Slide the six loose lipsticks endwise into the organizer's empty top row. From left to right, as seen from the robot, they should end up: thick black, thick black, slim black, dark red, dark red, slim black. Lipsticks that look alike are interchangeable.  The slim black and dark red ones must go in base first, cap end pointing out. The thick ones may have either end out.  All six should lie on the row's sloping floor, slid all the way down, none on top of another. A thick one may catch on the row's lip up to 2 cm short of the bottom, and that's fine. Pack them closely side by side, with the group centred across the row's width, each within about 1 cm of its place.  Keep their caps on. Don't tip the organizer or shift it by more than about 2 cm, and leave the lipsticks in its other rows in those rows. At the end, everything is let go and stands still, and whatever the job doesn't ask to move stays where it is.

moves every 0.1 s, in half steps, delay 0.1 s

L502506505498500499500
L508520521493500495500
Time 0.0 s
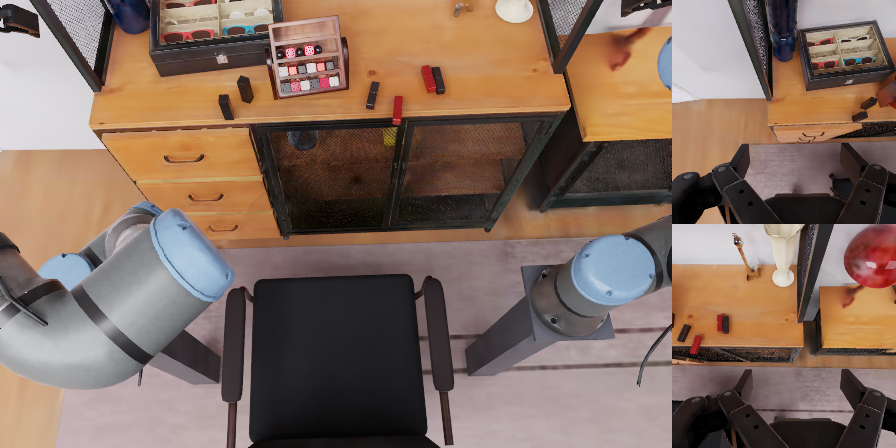C566 R624667416498587549600500504087 L359666409498587550600501501088

L519544546487500490500
L536572568480502485500
L556598586477502483500
L584622598472500485500
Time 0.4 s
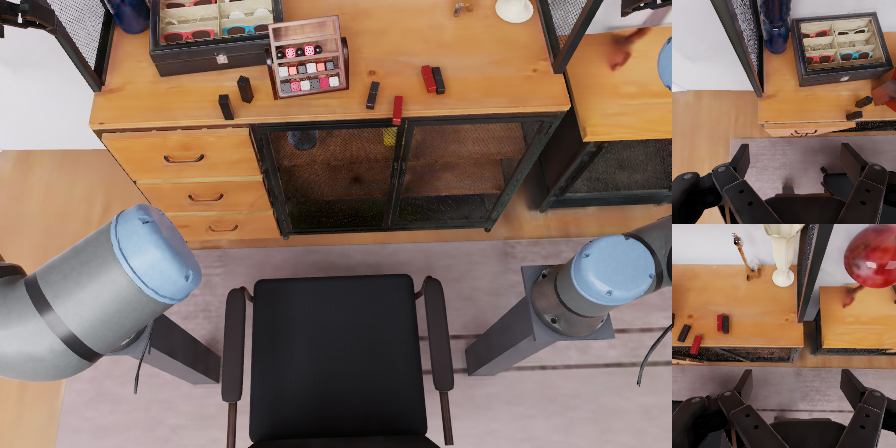C566 R624667416498587549600500504087 L364675418504591542600495500088

L611646601465500489500
L641666592463500495500
L661676577463502499500
L676682556467500505500
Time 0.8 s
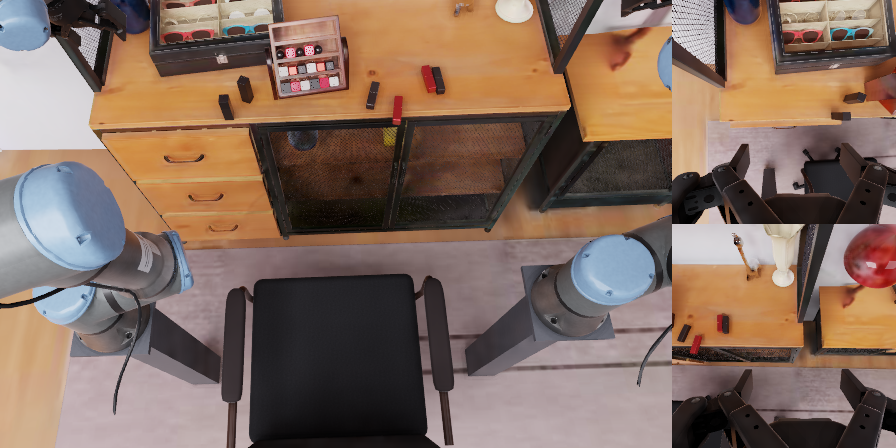C566 R624667416498587549600500504087 L384702435510597522599489502088

L677680530469500510500
L669668509476500514500
L646646492481502513500
L612612484486502511500
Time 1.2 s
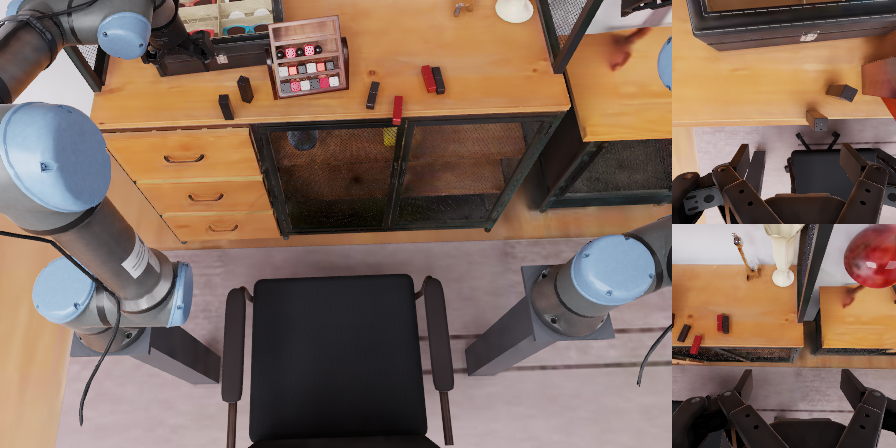C566 R624667416498587549600500504087 L412730440505600506600495504088

L570572485492502508500
L531530494
L507508499
hold
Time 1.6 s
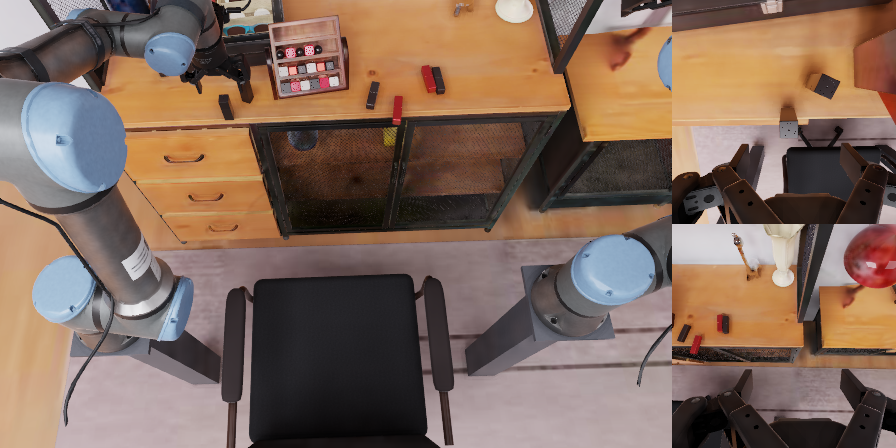C566 R624667416498587549600500504087 L427745438500600500600500503088

hold
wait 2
L497508501500500500460
L497518503500500500460
L494528504500502500460
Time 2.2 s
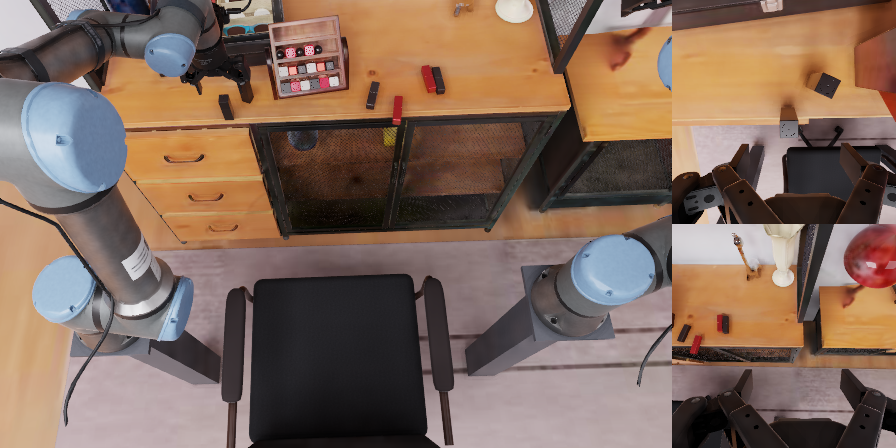C566 R624667416498587549600500504087 L427746438500600500600500503079

L494532504498502499469
L496532505498502499486
L498532505498500499493
L498530504
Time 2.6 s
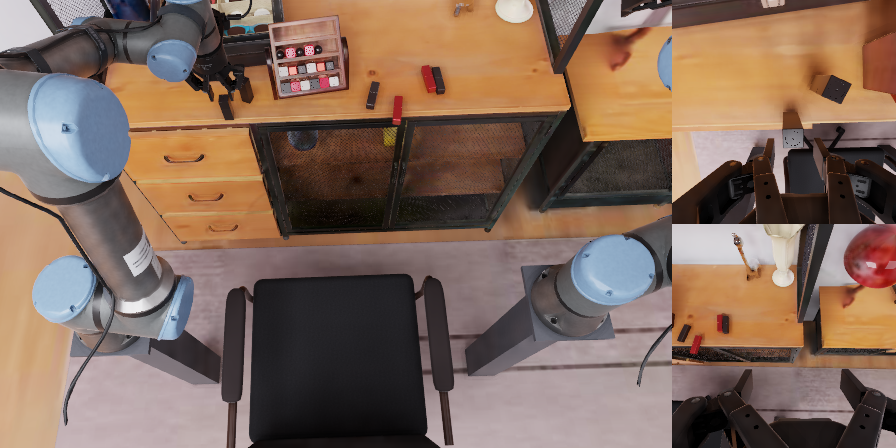C566 R624667416498587549600500504087 L426751439500600500600500502041

L498526504
L499518502
L501512503
L500508500500500500460
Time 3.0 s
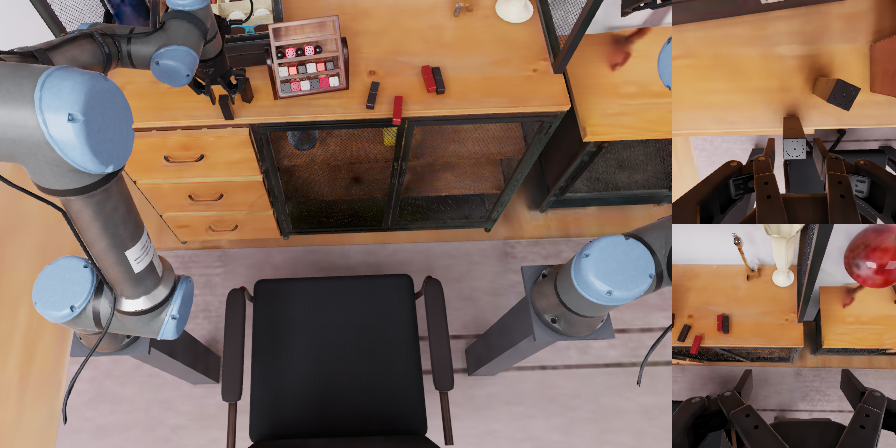C566 R624667416498587549600500504087 L426755440500600500600500502040

L500506500500500500460
L500504500500500500461
L500502500500500500477
L500502500500500500478
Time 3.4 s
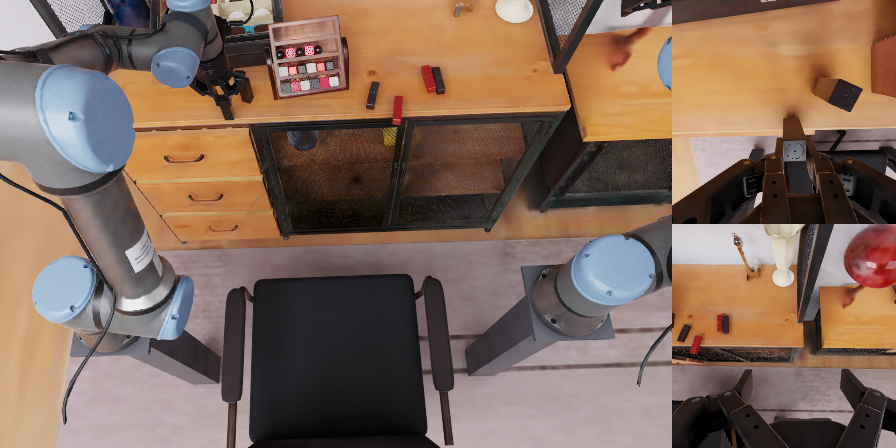C566 R624667416498587549600500504087 L426755440500600500600500502023

L500502500500500500478
L503490497500500500478
L504480495
L512456492
L518438493
L536416487506500501490
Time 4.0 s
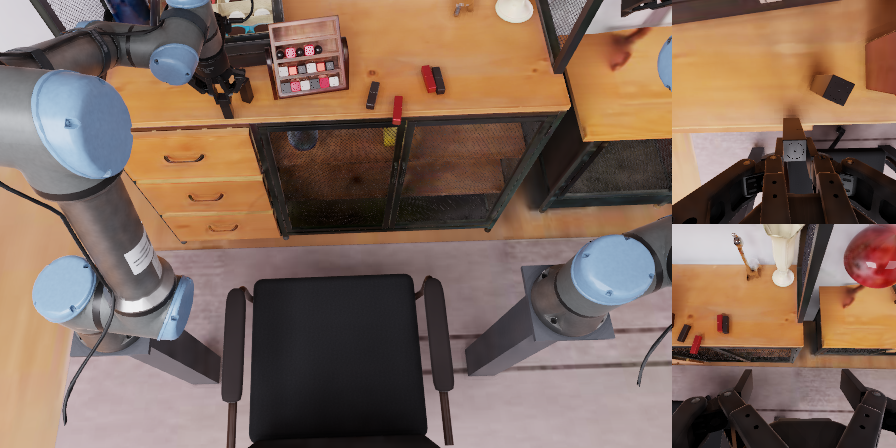C566 R624667416498587549600500504087 L427751439500600500600500502023

L548406484510498502490
L559414485525496502490
L561428490536494503490
L565444496542494503490
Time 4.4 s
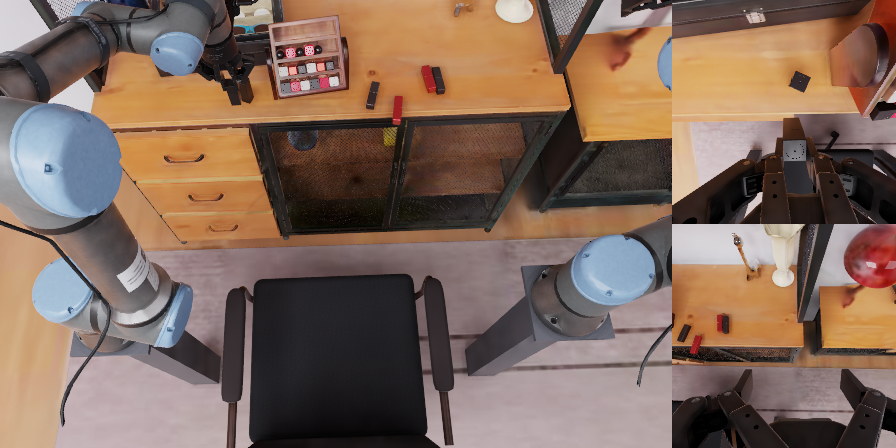C566 R624667416498587549600500504087 L435736436499600509600501503023

L568446499542494503490
L568450508542494503490
L569450513544492504490
L567450527542492503490
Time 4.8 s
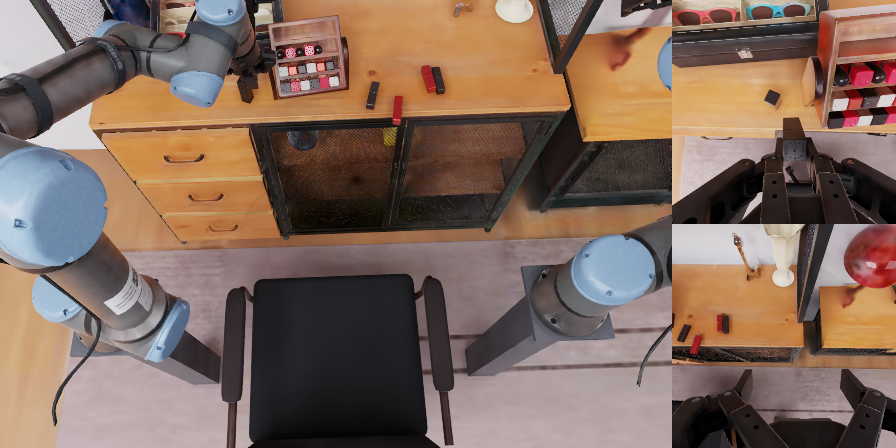C566 R624667416498587549600500504087 L447726437496593536600501507023

L566454533542492503490
L556454546542494503490
L554452552542494503490
L536462548534494502490
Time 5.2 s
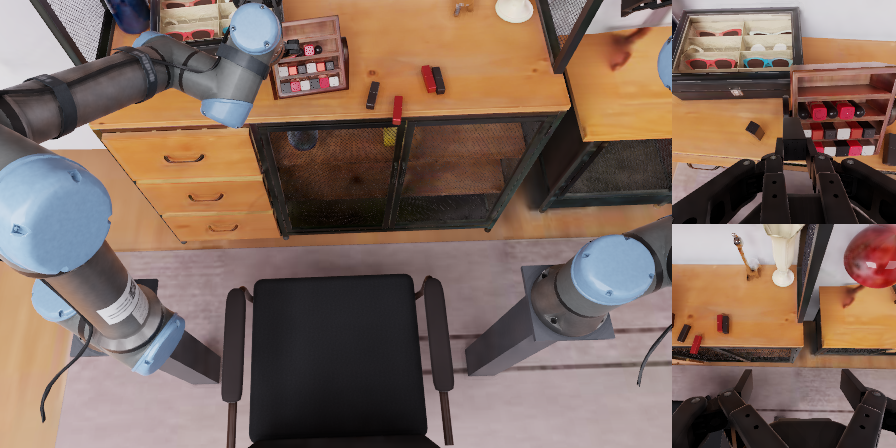C566 R624667416498587549600500504087 L457719442492582556599501512023

L527472538525496502490
L511488520513498501490
L508494508
hold
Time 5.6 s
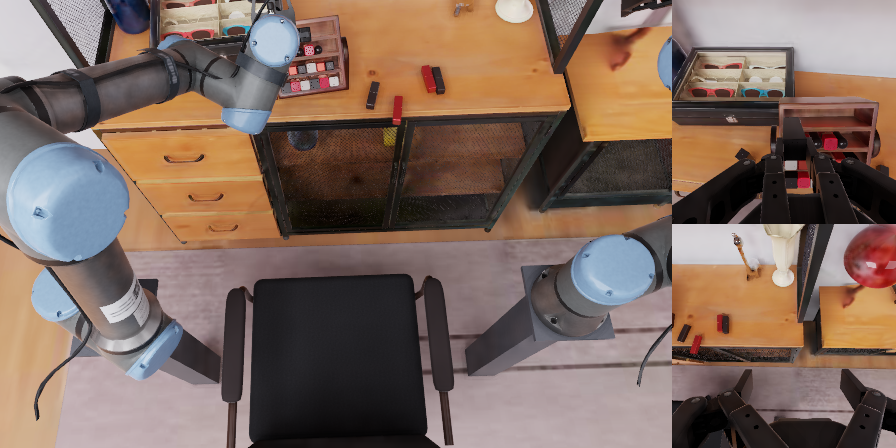C566 R624667416498587549600500504087 L462713449489571570599500515023

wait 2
L504506506
L507510514
L506514520
L503512523
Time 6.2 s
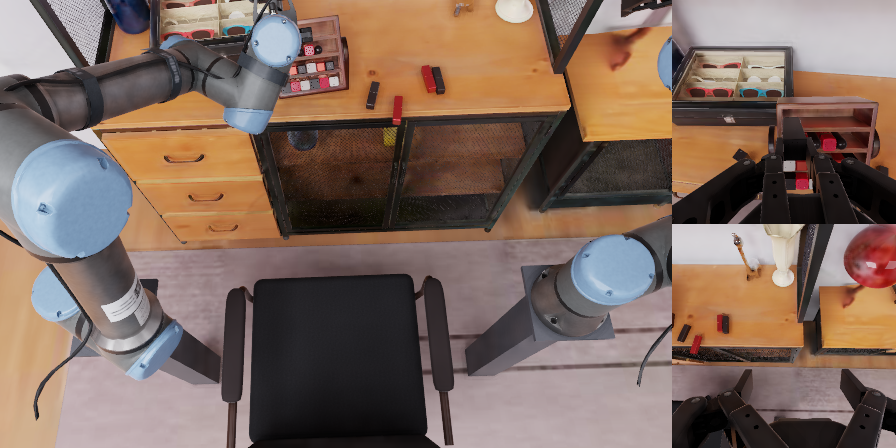C566 R624667416498587549600500504087 L463714450490571570599500515023

L498518523
L498520525
L496516518
L496516518
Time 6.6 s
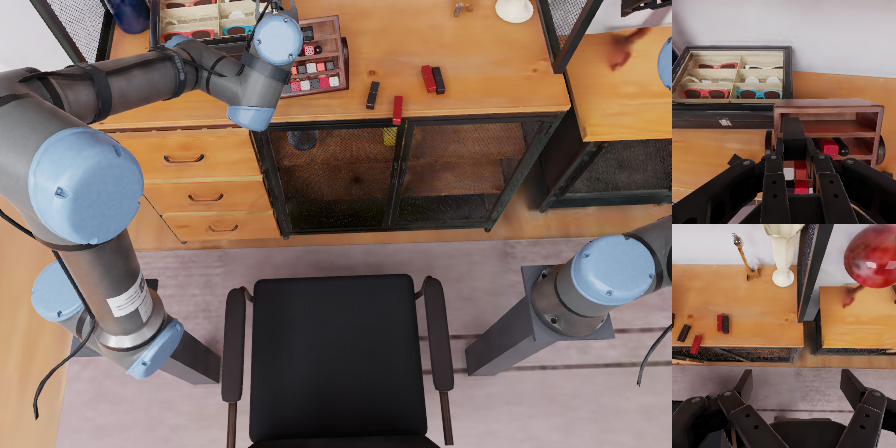C566 R624667416498587549600500504087 L463717454490571570599500515023

L496518520
L496518518
L496516518498498499490
L496518518
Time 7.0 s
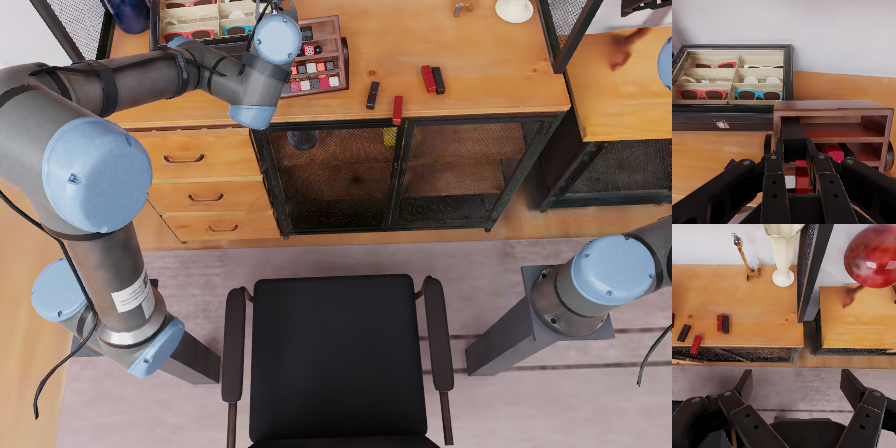C566 R624667416498587549600500504087 L463720457490571570599500515023

L495518517
L495518517
L496518520
L496516518
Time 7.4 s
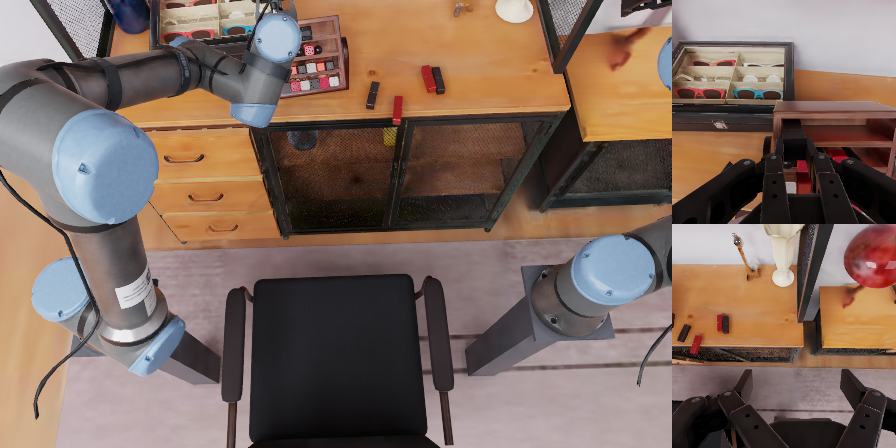C566 R624667416498587549600500504087 L462723460489572569599500515023

L497514516498500499490
L495514515
L495516515
L497510512
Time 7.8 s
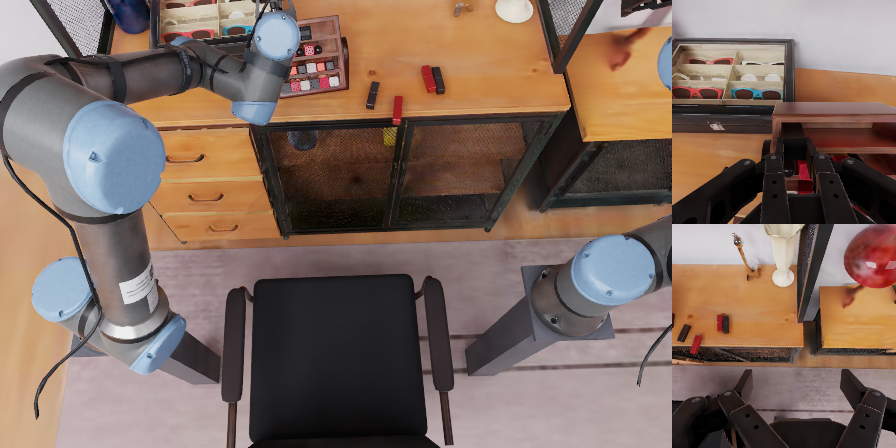C566 R624667416498587549600500504087 L462726462490572568599500515023

L499504506500500500518
L499502506499500502518
L500500504500500500518
L499500502500500500511
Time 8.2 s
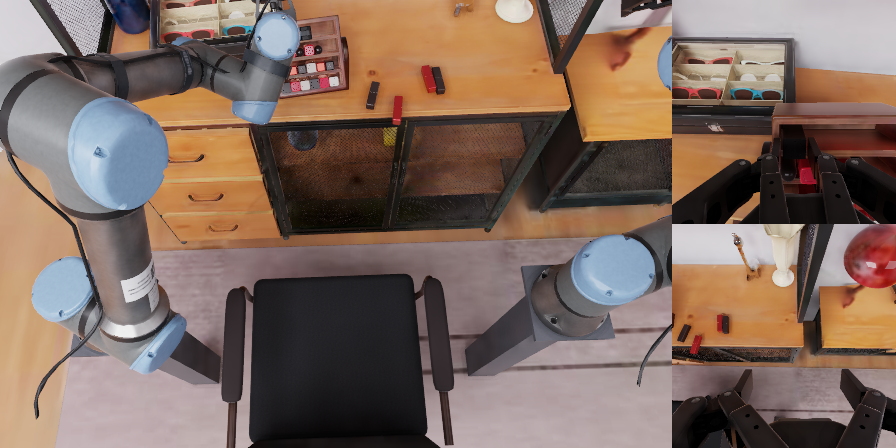C566 R624667416498587549600500504087 L461727463489572568599500515035

hold
hold
L501490494
L502482486
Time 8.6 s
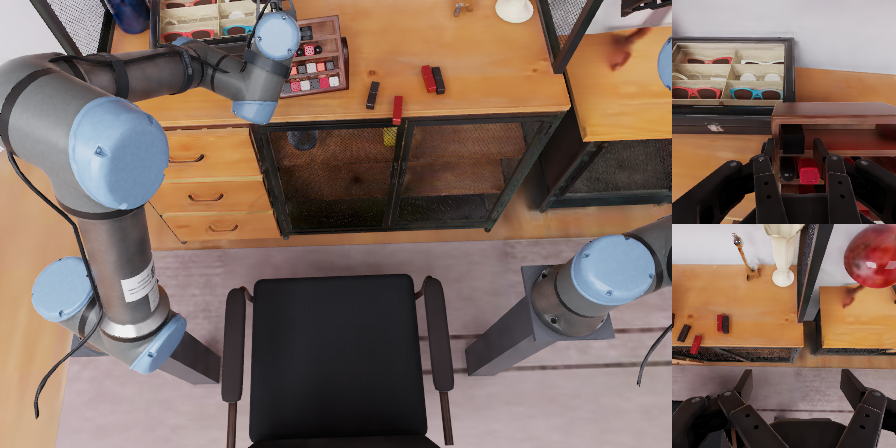C566 R624667416498587549600500504087 L461727463490572568599500515041

L495470472499502502500
L485466465497504501500
L469456451490510502500
L458450442484514502500
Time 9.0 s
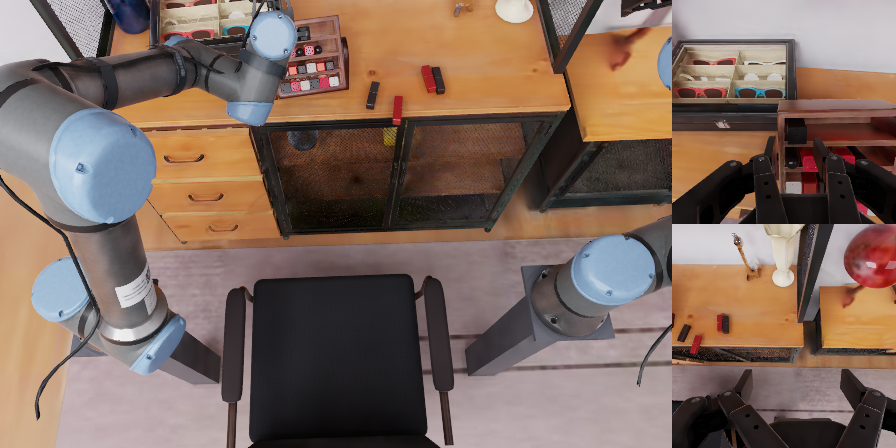C566 R624667416498587549600500504087 L461723459490573568599500514041

L449444436479520504500
L447444437477520503500
L455454449479518502500
L462464457482516501500
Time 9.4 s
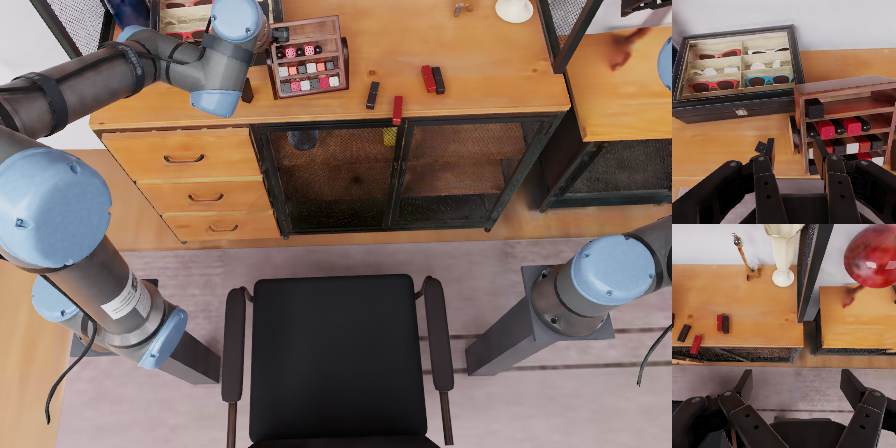C566 R624667416498587549600500504087 L452714448495580559600503503041

L481482479491510500500
L491492492
hold
hold
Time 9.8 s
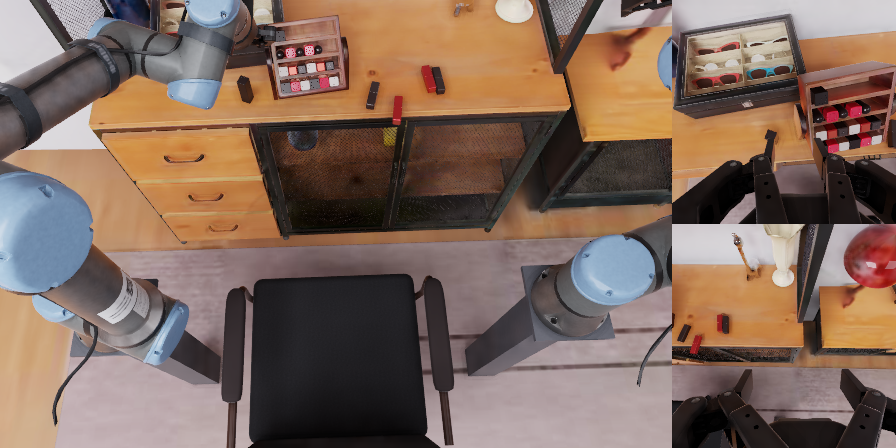C566 R624667416498587549600500504087 L448710443499584554600503496041

hold
L497512503497502503500
L488538512487510505500
L477572523476520509500
L465600530465528511500
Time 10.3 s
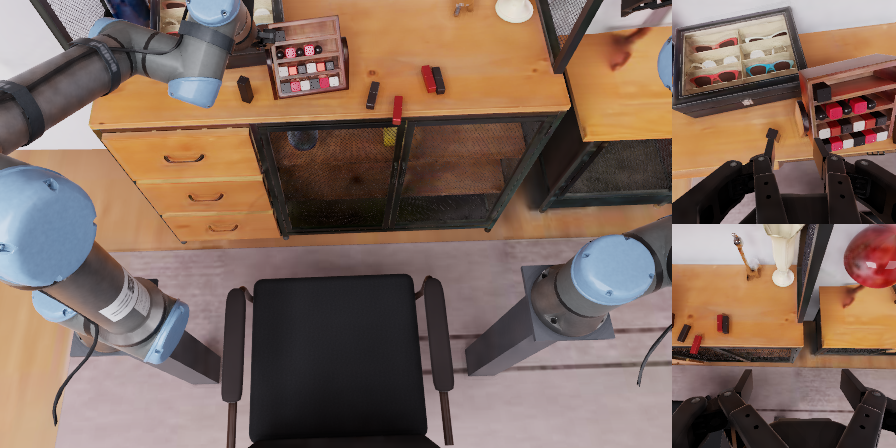C566 R624667416498587549600500504087 L447714444499587550600505492041

L458616530461534509500
L453618527459534504500
L455608522463532499500
L462586516470526498500
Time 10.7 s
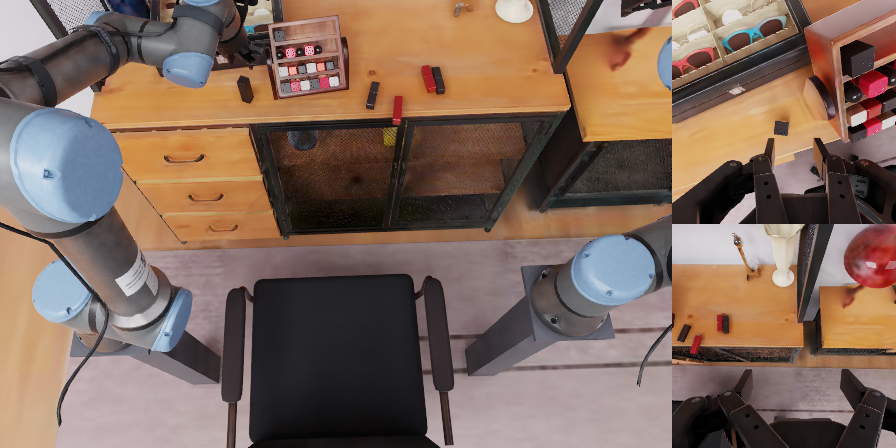C566 R624667416498587549600500504087 L439734449503596527596505471041

L476556509482518496500
L489526504490508498500
L497506501
hold
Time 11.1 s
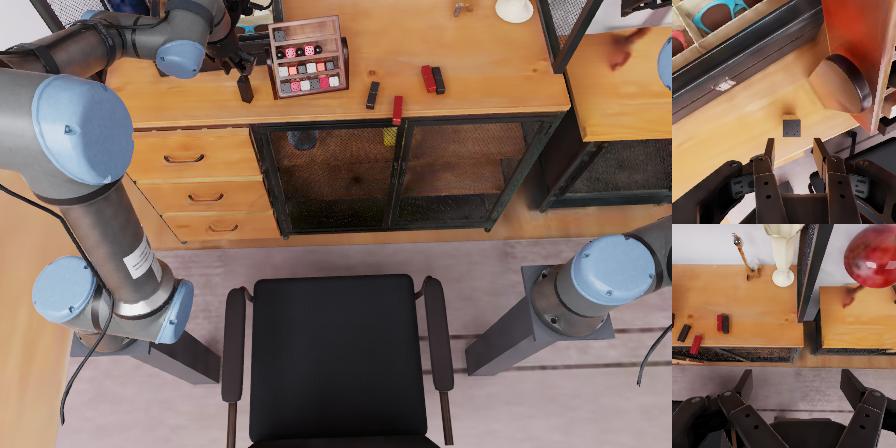C566 R624667416498587549600500504087 L435743450507598516592500461041

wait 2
L500508504
L501518507
L502528510
L503532508
